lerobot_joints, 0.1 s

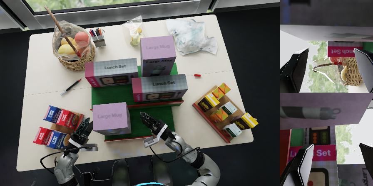R joints -29 -46 28 -37 -34 10 24, 306 -9 215, 68 73 -5, 9 -2 100, 62. L joints -5 42 31 -6 24 -47 -29, 305 207 213, 83 -56 0, -1 -2 -100, 62. Camera 177 5 926, 31 -1 -95, -9 -100 -1
{"right_j1.pos": -29.2, "right_j2.pos": -45.7, "right_j3.pos": 28.2, "right_j4.pos": -36.8, "right_j5.pos": -33.9, "right_j6.pos": 10.5, "right_j7.pos": 24.1, "right_grip.pos": 76, "left_j1.pos": -5.4, "left_j2.pos": 42.4, "left_j3.pos": 31.2, "left_j4.pos": -6.5, "left_j5.pos": 24.2, "left_j6.pos": -47.4, "left_j7.pos": -29.2, "left_grip.pos": 76}

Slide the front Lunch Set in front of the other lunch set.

{"right_j1.pos": -25.4, "right_j2.pos": -50.2, "right_j3.pos": 19.5, "right_j4.pos": -40.6, "right_j5.pos": -26.4, "right_j6.pos": 13.6, "right_j7.pos": 27.5, "right_grip.pos": 76, "left_j1.pos": -5.4, "left_j2.pos": 42.3, "left_j3.pos": 31.2, "left_j4.pos": -6.6, "left_j5.pos": 24.2, "left_j6.pos": -47.4, "left_j7.pos": -29.2, "left_grip.pos": 75}
